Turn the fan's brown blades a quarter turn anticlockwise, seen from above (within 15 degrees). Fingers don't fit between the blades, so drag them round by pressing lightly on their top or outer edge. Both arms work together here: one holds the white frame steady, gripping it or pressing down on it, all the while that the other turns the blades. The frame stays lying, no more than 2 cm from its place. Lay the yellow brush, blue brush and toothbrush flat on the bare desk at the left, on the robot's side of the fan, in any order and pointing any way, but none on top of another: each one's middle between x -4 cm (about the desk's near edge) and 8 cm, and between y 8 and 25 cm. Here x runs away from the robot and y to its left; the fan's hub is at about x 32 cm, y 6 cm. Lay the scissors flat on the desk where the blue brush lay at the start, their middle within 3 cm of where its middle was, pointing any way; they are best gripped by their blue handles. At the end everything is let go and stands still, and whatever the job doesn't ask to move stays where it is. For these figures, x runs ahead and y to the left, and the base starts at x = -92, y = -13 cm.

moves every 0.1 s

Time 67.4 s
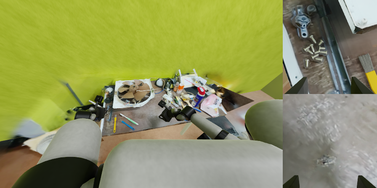C546 R538661353455582537564500577045e597590265 L430648353514577563598500479034e442602241

R522499503498501498500
R529499504497501498500
R538499507497502497500
R528499506498502497500
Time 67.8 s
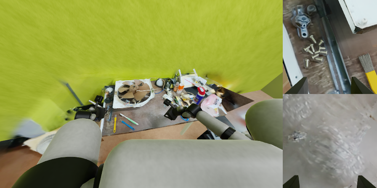C546 R549661355459584535565500576045e601586265 L430648353514577563598500479034e442602241

R524500503498501498500
R530501503497502498500
R539501506496503497500
R528498506498502497500e508487506
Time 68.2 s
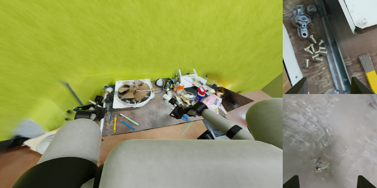C546 R558661356462586533567501574045e603584266 L430648353514577563598500479034e442602241

R524498505498501498500e507487506
R530499506498501498500
R537501506497502497500
R526499505498502497500
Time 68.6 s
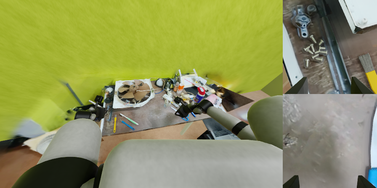C546 R570661359465588532569501573045e606579268 L430648353514577563598500479034e442602241

R519497505
R519499503498501499500
R522500502498502498500
R518498503
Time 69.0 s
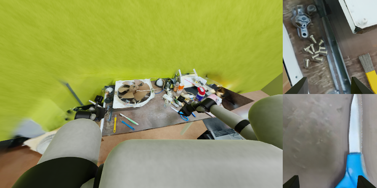C546 R576661360467589531570501572045e607577269 L430648353514577563598500479034e442602241

R513499502
R512500502499501499500
R510500501
R510499502
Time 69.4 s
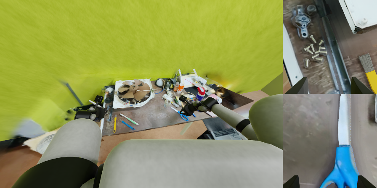C546 R579660361468590531570501571045e607577270 L430648353514577563598500479034e442602241

R510499502499501499500
R511499502
R508498501
R506500500
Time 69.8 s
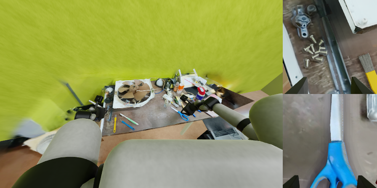C546 R582660362468590530571501570045e608576270 L430648353514577563598500479034e442602241

R504500500
R504500500
R503500500
R503500500
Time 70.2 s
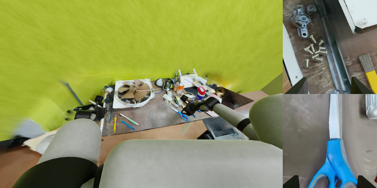C546 R582660361469590530571501570045e608576270 L430648353514577563598500479034e442602241

R502500500
hold
hold
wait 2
R497509505499501499500
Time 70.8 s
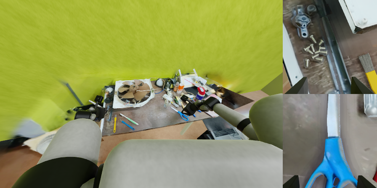C546 R583661362470590530571500570045e607576270 L430648353514577563598500479034e442602241

R494517510499502499500
R491513509
R487511507
R492511508501501501500
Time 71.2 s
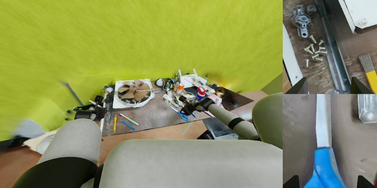C546 R582667365471591530573500568045e602580274 L430648353514577563598500479034e442602241

R493511508
R491509506
R495503505
R496501505
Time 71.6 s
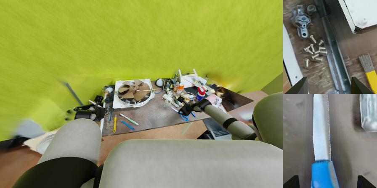C546 R581670367471591531574501567045e599582276 L430648353514577563598500479034e442602241

R496503504
R495506503
R495506503
R495503502
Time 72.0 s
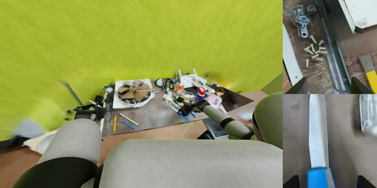C546 R581673368471591531574500567045e597583277 L430648353514577563598500479034e442602241

R495501502
R496501502
R497501502500500500460
R497499501500500500460
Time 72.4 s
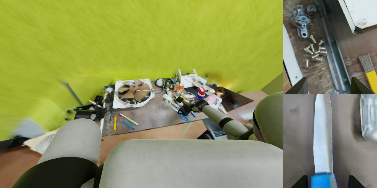C546 R580673368471591531574500567031e597583278 L430648353514577563598500479034e442602241

R497500500500500500469
R498499500500500500477
R498499500500500500477
R498499500500500500477
R498499500
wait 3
R502488493
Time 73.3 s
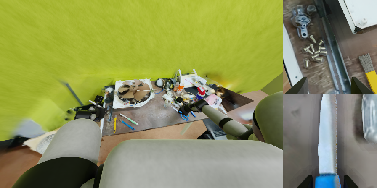C546 R579673368471591531574500567024e597583277 L430648353514577563598500479034e442602241

R505476487
R499474481
R493482473
R486488473
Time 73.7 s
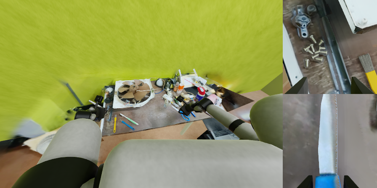C546 R576663361471590532574500568024e604580270 L430648353514577563598500479034e442602241

R480495476499499501490
R476499478
R471501477
R480501484
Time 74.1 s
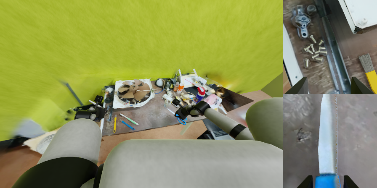C546 R567662354471590531573500568024e605582266 L430648353514577563598500479034e442602241

R480501487
R475499486
R466497485
R475500488
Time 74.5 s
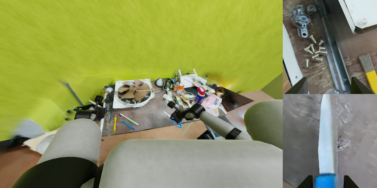C546 R557663348471591531573500568024e603584264 L430648353514577563598500479034e442602241

R477499498500499501490e492504506
R471497506e487506513
R464494510
R472493522
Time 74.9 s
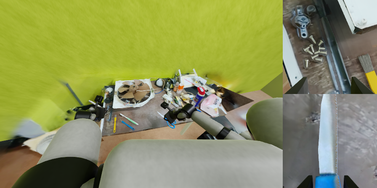C546 R543663348469590529572502569024e597588268 L430648353514577563598500479034e442602241

R481494531
R485493537501500499490
R489492526
R489496525
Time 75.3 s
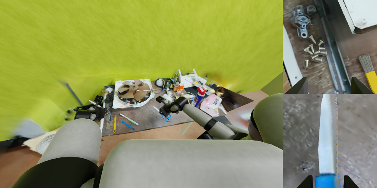C546 R537661360470590531572501569024e590589277 L430648353514577563598500479034e442602241

R489502525
R490503524
R490503518
R496509510
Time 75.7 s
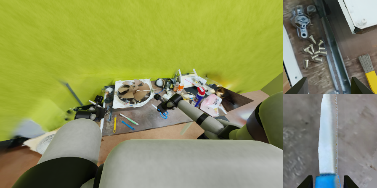C546 R534664367470590531572500569024e584589283 L430648353514577563598500479034e442602241

R500515502
R501511500
R499508500
R499507501
